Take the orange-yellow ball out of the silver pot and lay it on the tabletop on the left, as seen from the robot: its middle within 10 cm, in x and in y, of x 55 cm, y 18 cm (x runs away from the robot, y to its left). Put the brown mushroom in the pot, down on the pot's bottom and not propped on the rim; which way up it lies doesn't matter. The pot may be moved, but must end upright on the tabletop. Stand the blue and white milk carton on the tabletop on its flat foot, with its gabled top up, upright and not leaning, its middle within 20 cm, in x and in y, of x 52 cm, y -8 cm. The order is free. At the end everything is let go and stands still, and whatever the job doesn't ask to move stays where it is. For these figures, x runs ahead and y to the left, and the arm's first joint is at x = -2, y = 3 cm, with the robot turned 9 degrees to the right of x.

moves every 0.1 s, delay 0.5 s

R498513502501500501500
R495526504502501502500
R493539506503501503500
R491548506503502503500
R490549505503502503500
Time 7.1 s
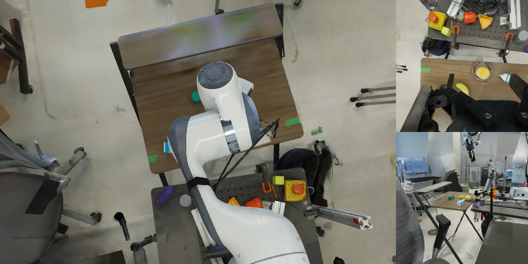C580 R524742287517596479405511470088e539654186

R490549505504503504500
R489548505504503504500
R489546505504503504500
R489546505504503504500
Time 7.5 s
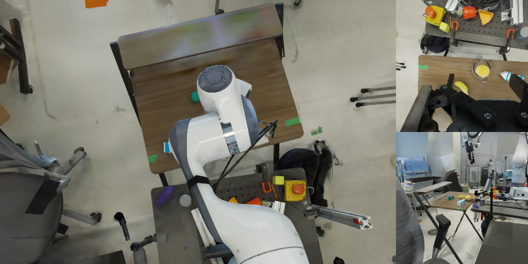C580 R523753289515597482405509469088e538654189

R489547506504503504500
R489546506504503504500
R489547505504503503500
R489548505504503503500
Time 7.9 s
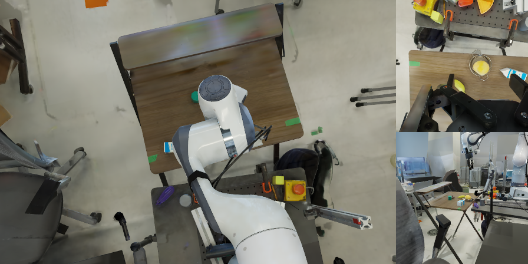C580 R521765291512598486405508470088e538655193

R489547504503503503500
R490548504503503503500
R490548504504503504500
R491548504504503504500
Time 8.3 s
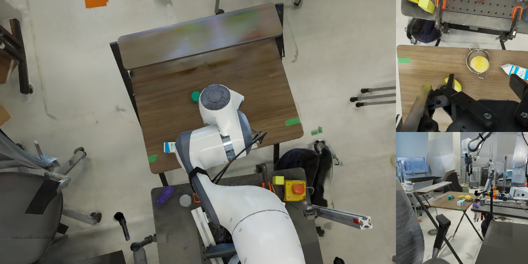C580 R518781294509599490404505471088e537656200

R493546503504503503500
R495541502503503503500
R497535501502503502500
R499528501502502502500
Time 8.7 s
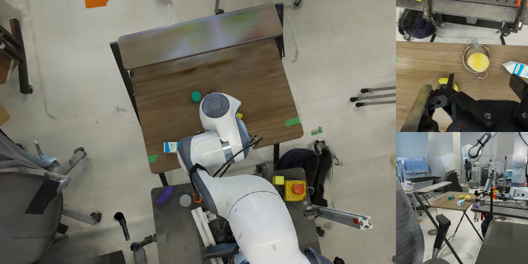C580 R516795296505600494404503472088e536659208

R500522502502502501500
R501517501502502501500
R502514501
R502511500
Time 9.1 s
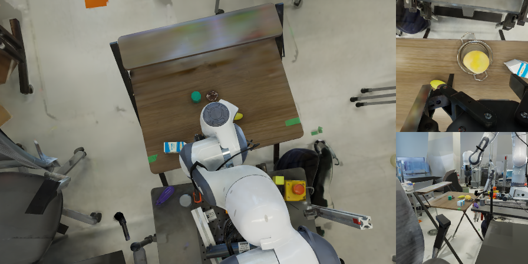C580 R514808296502600497404501473088e535662216

R502510500
R502510500502502500500
R502510500
R502509499
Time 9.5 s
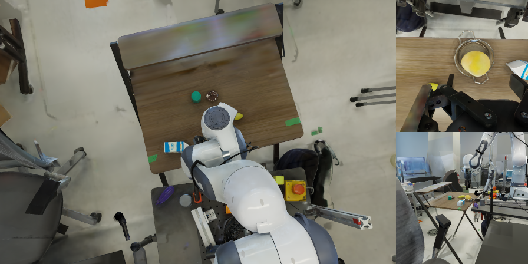C580 R513813297500600498404500473088e534664220

R503506499
R503503499
R503501499
R503500499
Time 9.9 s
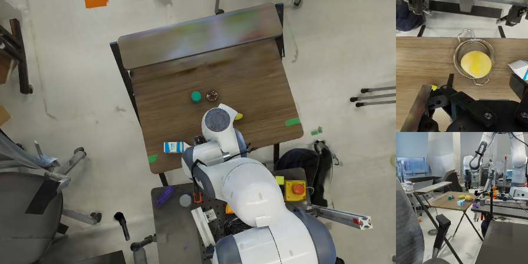C580 R513816297500600499403499474088e534665222

R503500499
R502500499
hold
hold
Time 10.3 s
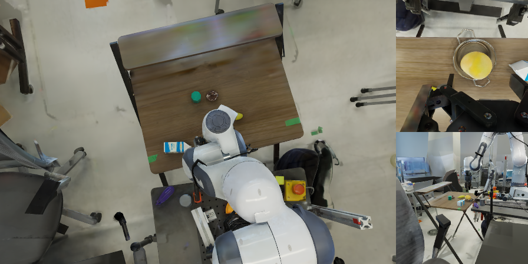C580 R513817297499600499403499474088e534666223

hold
hold
hold
R499513500
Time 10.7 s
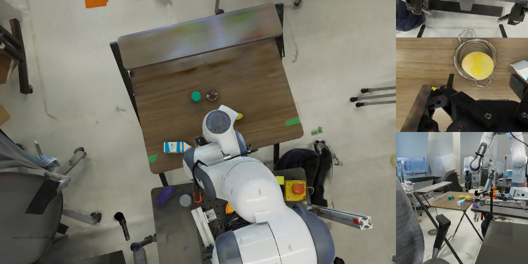C580 R514817297500600500403500475088e534666223

R499527501
R498540501
R497549501
R497546503
R497539506
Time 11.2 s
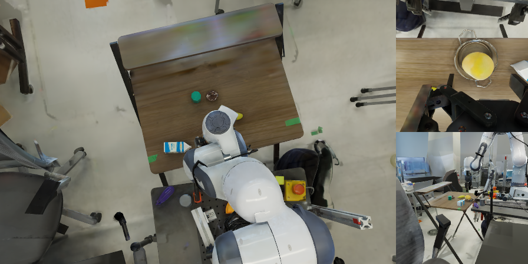C580 R514818297500600500403500475088e533667225

R497525509499500500460
R498514510500500500460
R498507510500500500460
R499503509500500500460
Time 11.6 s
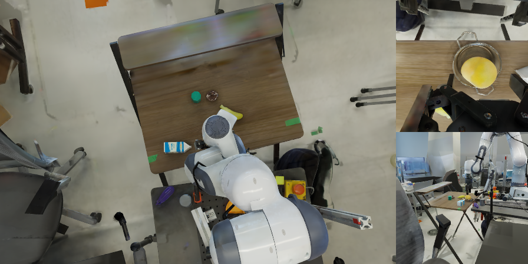C580 R514828295500600500403500475088e532670230

R499502508500500500460
R499503507500500500460
R499503505499500500460
R500504503499500500460
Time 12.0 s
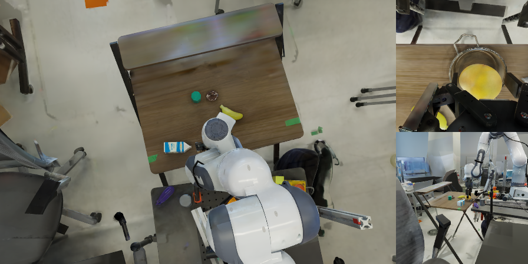C580 R513834295500600500403500475063e531674235

R500503501499500500460
R501502499
R501501498
R501501498
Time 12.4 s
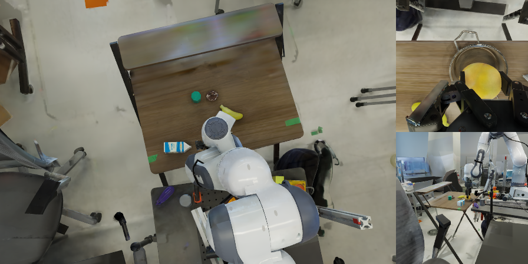C580 R513834297500600501403500475056e531675235

R501501498
R501486498
R501472498
R492453506
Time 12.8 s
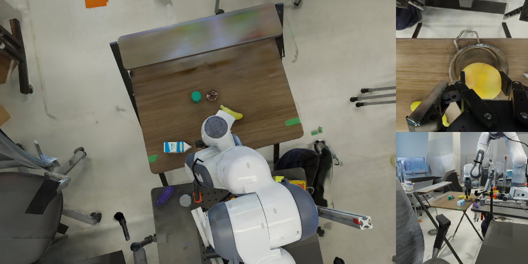C580 R513834297500600500403500475056e531675236

R483437513
R473440521
R466452525
R463467526
R471481518
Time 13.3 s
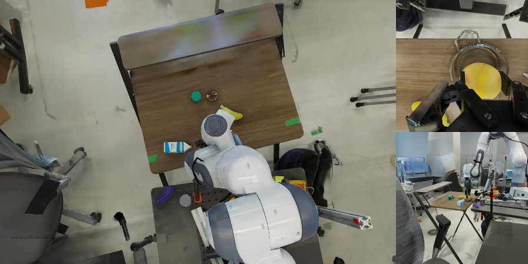C580 R512830299501600499403501475056e531673233

R469490520
R466496523
R461499529
R467501524
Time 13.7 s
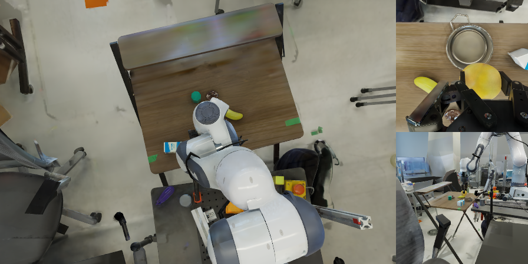C580 R505818306501600500404501474056e531670229

R465504526
R464506527
R460508531
R467506525
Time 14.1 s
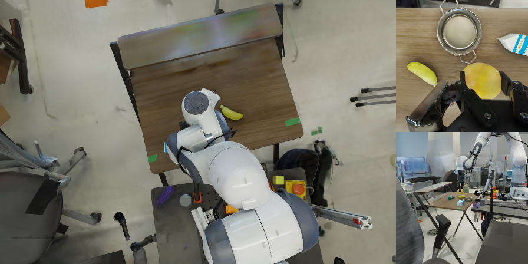C580 R498815312501600500403501474056e529672231

R469516523
R473523520
R475527519
R479524517
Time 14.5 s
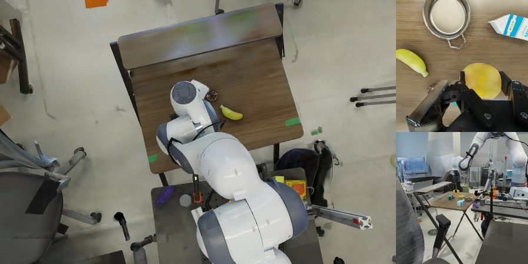C580 R488817320501600500403501474056e525678237

R484522513
R489518509
R493515506
R494512505
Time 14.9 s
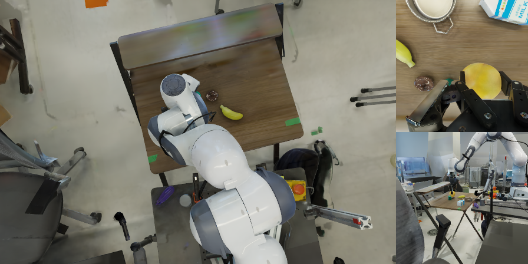C580 R482822325500600500403500474056e522683241

R495508505
R495506506
R495506506
R495507506503500500490
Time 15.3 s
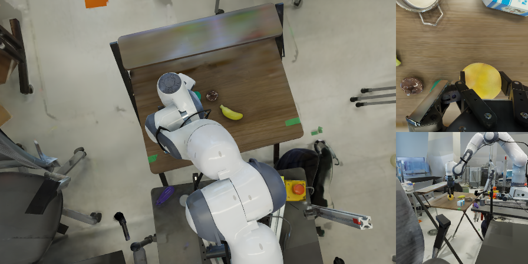C580 R480829327500600498403500475056e520689246

R494508506503500500490
R494505506503500500490
R494503506504500501490
R495501506504500501490
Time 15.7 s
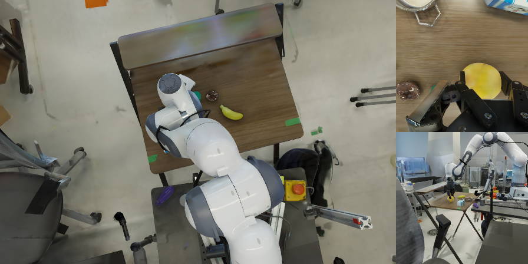C580 R480832327500600497403500475056e519692247

R495500505503500501490
R496500504503500500490
R496500504503500500490
R496500503
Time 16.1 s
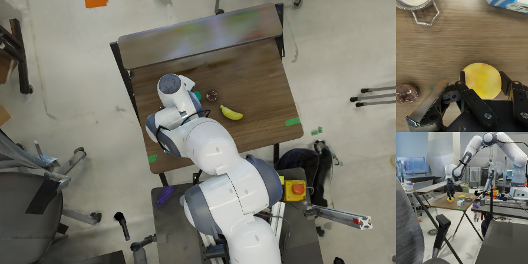C580 R479834327500600497403500475056e519693248

R497501502
hold
hold
hold
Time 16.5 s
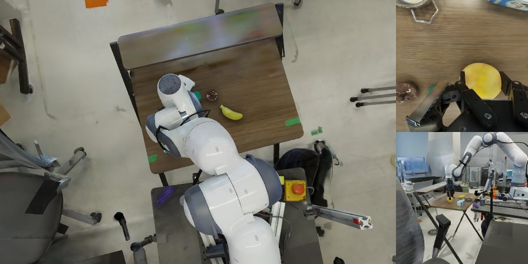C580 R479834328500600499403500475056e518693248

hold
hold
R501500499500500500532
R501500499500500500532
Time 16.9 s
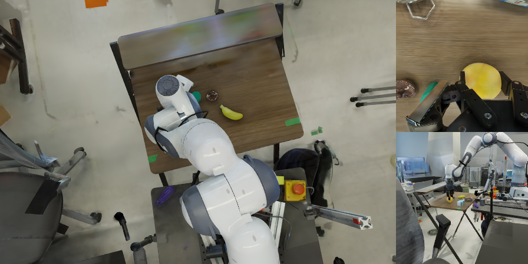C580 R478834328500600500403500475056e517693248

R501500499500500500532
R501499499500500500526
R500498500500500500517
R500497500500500500508
R500497500
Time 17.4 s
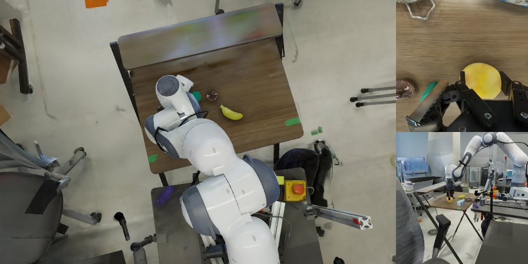C580 R478835328500600500403500475067e517694248

R500497500
R500497500
R500497500
R500497500
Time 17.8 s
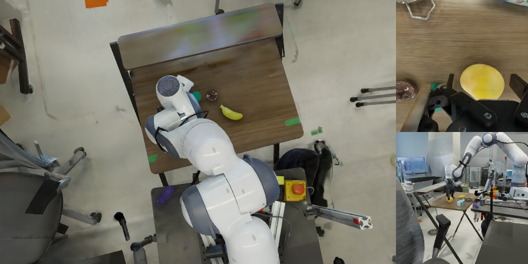C580 R478835328500600500403500475088e517694248

R500497500
R500497500
R500484499
R500472499
R509457502499496500460
R519446503498492500460
R532454507497489500460
R542467509497487500466
R545482509497487501475
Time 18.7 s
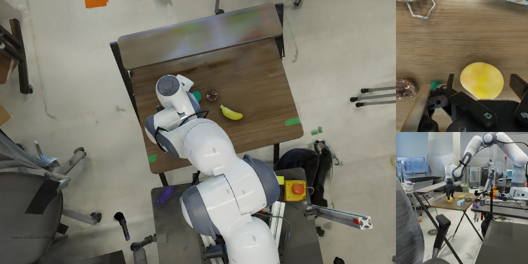C580 R478831330500600502403500475087e518691246

R545495510497487501484
R543501510497486501493
R540503511497486501500
R536506513497487501500
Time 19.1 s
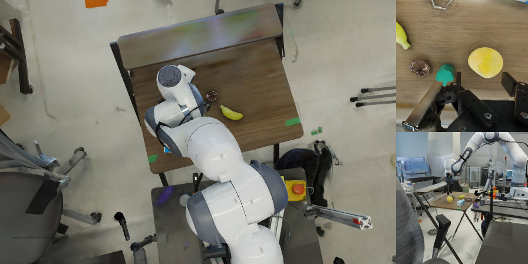C580 R484818335501600503405502469058e522687244

R531509513497488501500
R524511513497489501500
R518512513497490501500
R513513512497491501500
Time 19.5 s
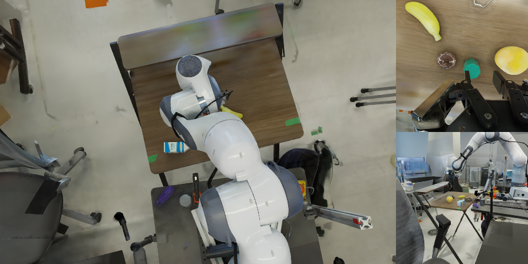C580 R499816340501600503409502459042e528685245

R508515510497492502500
R505516507497493502500
R503516506497494502500
R502516505497494502500
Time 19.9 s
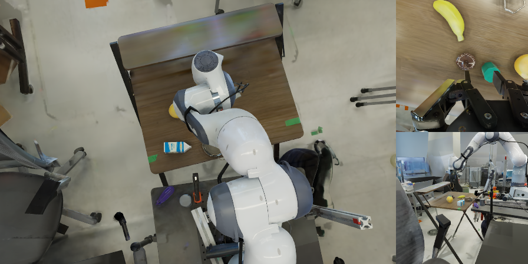C580 R509817343502600502412502452042e532686246

R502516506498495502500
R502516506498495502500
R501514506498495502500
R500512505498496502500
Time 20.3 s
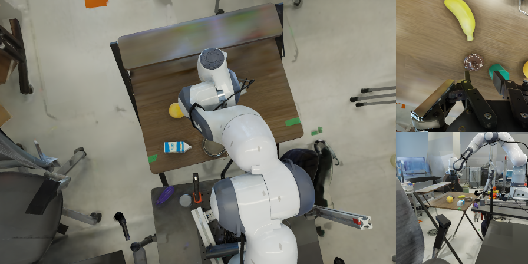C580 R512819345501600502415502448042e534688248

R498509505498496502500
R498508504498496502500
R498507503498497502500
R498507503498497502500
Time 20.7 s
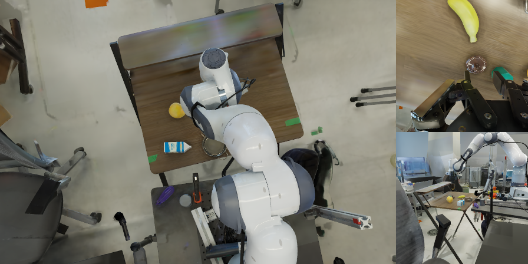C580 R513821346502600501416502446042e534690249

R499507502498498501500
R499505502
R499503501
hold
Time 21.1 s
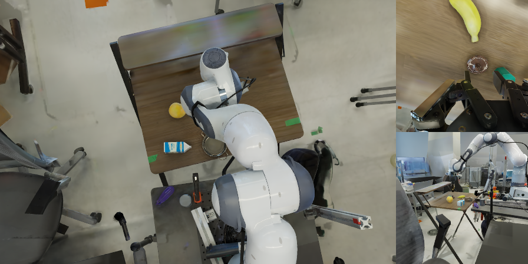C580 R513822346501600501416502445042e535691250

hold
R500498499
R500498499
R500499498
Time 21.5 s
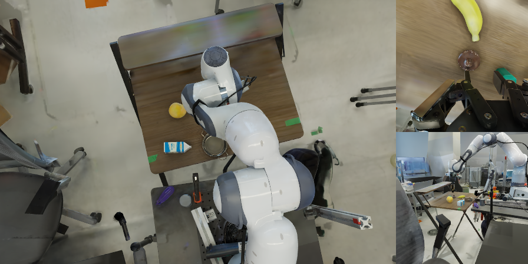C580 R513824347500600499417500444042e535692251

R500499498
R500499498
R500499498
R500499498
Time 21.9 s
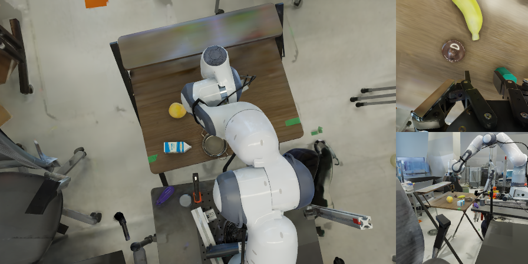C580 R512824347500600499417500444042e536693251

R500499498
R500499498
R500499498
R500499498
R500499498
R500499498
R500499498
R500499498
R513501499
R525503500
R538509502
R546513503
R543515504
R529524505
R513533506503498502500
R502536507503498502500
R498536507503498502500
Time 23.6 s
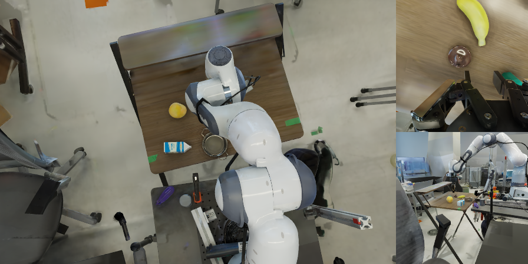C580 R520825347501600498417500445042e537693251

R499526508502498501500
R500517510503498501500
R501509512503498500500
R501506513503498500500
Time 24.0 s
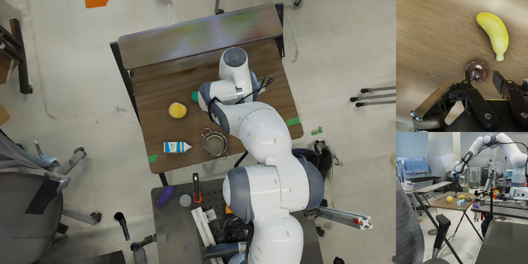C580 R528831346501600498417500445042e541695253

R502506513503498500460
R502506513503498500460
R502506511502499500460
R502506508501499500470
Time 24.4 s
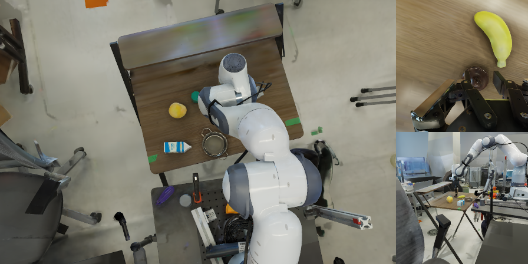C580 R527836345500600497417499445042e541698254

R501505505501500500479
R500504503500500500486
R500504500500500500486
R500504499500500500486
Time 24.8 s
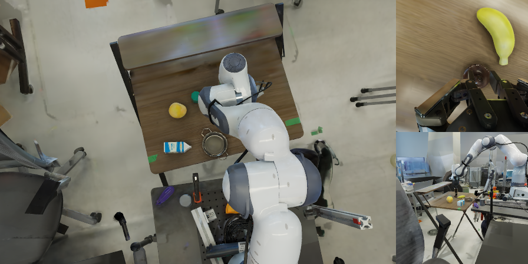C580 R527836347500600499417499444021e541698254

R500503498
R500503498
R500503498
R500503498
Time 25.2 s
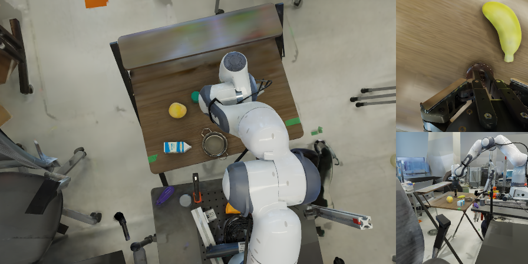C580 R528836348500600500418500443014e541699255

R500490497
R500476497
R497459488
R495441478
R491442461
R489450444
R488461433496501500490
R487472428497502500490
R487479428498503500490
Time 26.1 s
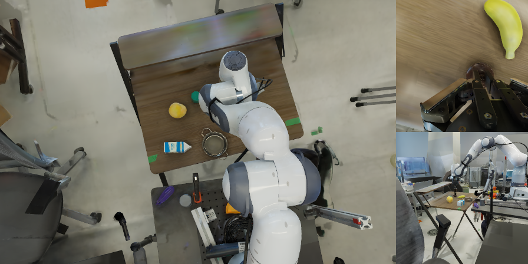C580 R527830350500600503418502443014e541695252

R487482429499503500490
R487483430499504500490
R487483431500504500490
R488483433500504500490
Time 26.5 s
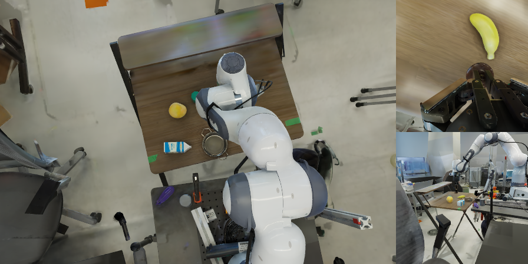C580 R524823340500600501419501441014e540686247

R488485433500503500490
R489487433500503500490
R489489434501503499490
R492499442501504499490
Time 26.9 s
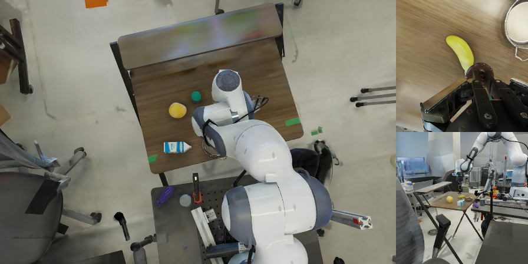C580 R520823325500600499419500441014e539679240

R494506452501504499490
R498511462501503499490
R501508472501503499490
R502509481501503499490
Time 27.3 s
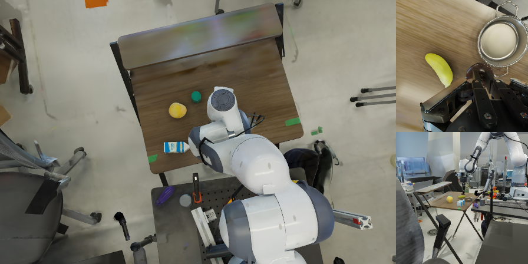C580 R515824308499600499419499441014e537674235

R502509487500503499490
R502509490500503499490
R501508492500503499490
R501505493500504499490
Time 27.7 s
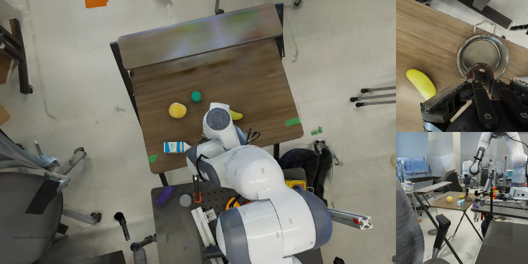C580 R514828300499600500419499441014e536673233

R500504495501504499490
R500503496501503499490
R500504497501503499490
R500504497500503499490
